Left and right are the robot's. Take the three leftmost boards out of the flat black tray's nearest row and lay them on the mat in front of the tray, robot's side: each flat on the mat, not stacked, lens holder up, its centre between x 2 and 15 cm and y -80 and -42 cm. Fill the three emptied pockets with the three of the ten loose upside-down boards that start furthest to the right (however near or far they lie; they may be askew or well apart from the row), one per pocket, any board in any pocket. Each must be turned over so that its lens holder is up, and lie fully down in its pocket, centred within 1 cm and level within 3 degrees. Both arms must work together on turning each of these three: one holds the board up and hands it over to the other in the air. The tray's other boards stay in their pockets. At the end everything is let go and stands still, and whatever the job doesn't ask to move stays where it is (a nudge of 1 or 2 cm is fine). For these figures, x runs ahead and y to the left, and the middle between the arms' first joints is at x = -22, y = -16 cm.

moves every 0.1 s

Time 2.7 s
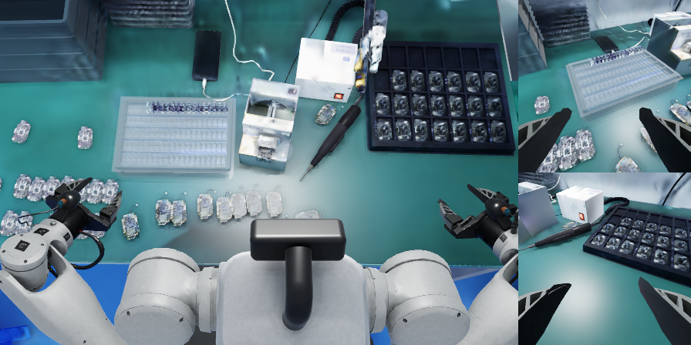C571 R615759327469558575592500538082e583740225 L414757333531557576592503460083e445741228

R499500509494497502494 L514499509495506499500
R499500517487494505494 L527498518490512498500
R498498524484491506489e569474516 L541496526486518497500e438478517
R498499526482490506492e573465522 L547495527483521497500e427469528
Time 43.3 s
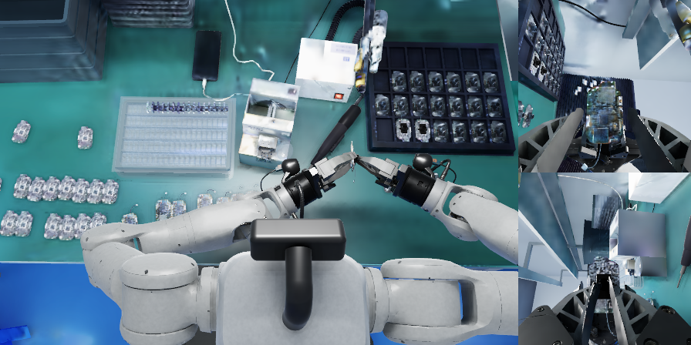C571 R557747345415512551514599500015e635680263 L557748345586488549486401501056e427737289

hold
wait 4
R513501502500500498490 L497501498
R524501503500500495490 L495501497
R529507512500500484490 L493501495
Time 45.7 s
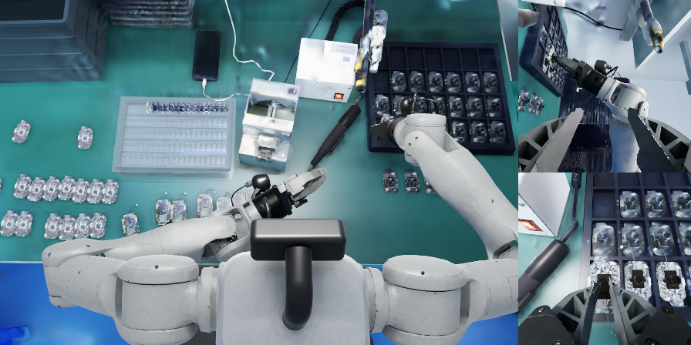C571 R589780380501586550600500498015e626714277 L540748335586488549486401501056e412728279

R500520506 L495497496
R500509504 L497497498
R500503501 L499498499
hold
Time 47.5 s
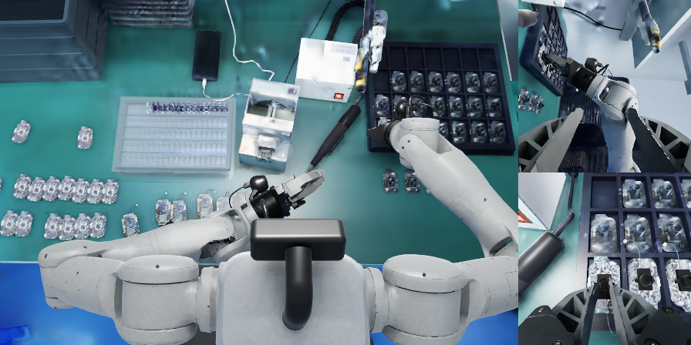C571 R588786380501586550600500498015e625715279 L539747335586488549486401501056e412727279

R500503499
R501504500
R500504499
R500505499
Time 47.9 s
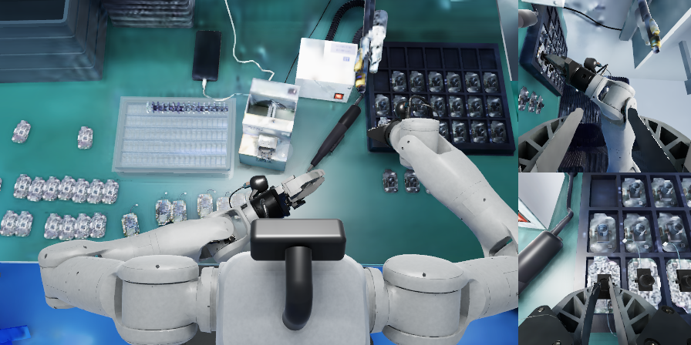C571 R589787381501586551600500498015e625715279 L539747335586488549486401501056e412727279

R499505499
R499506498
R499506498
R499505498
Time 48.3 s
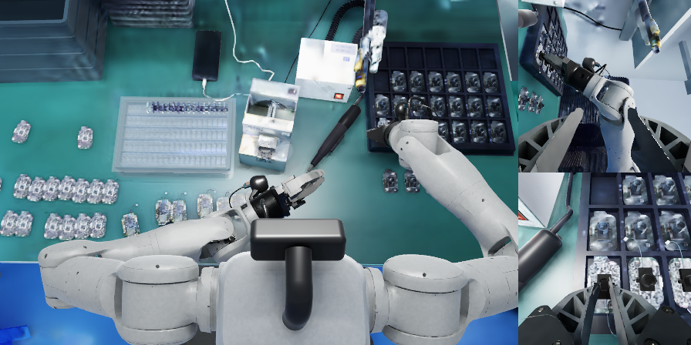C571 R589788381501586551600500498015e625715279 L539747335586488549486401501056e412727279

R499503499e501497502
R499502499e501497502
hold
hold
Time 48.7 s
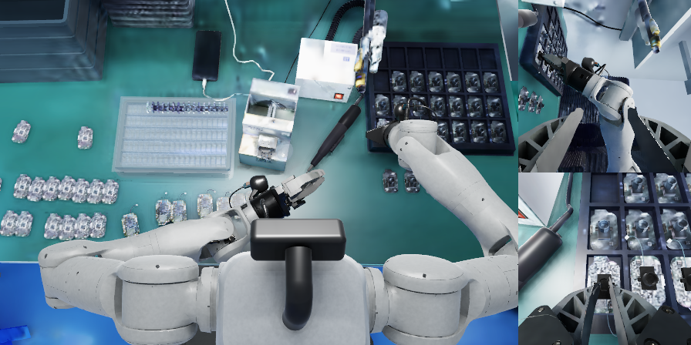C571 R588789380501586551600500498015e625715279 L539747335586488549486401501056e412727279

hold
R500500500499500500515
R500500500499500500515
R500500501500500500513
hold
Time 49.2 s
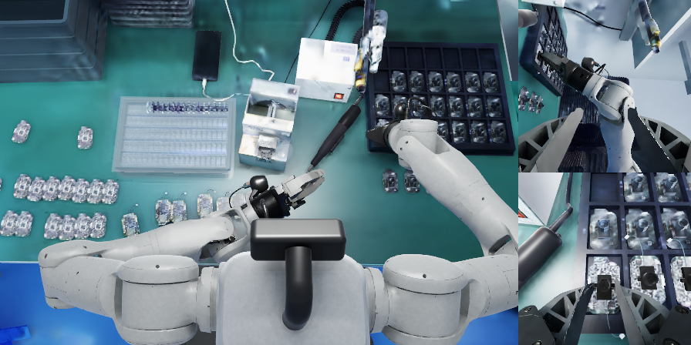C571 R588789380501587550600500498029e625714279 L539747335586488549486401501056e412727279

hold
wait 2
R500490500
R500480499
R505469495
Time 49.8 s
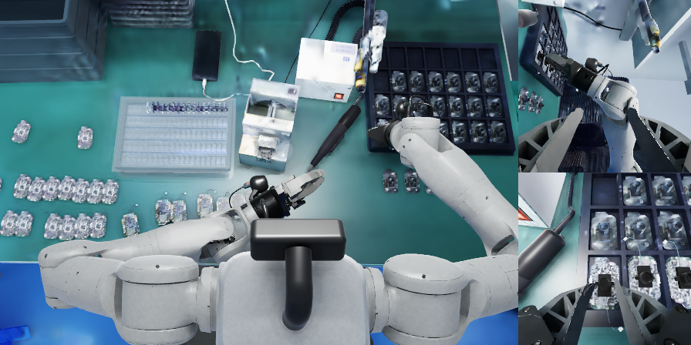C571 R589784379501587549600500498029e627712279 L539747335586488549486401501056e412727279

R508465489
R510469485
R509475483
R508482485
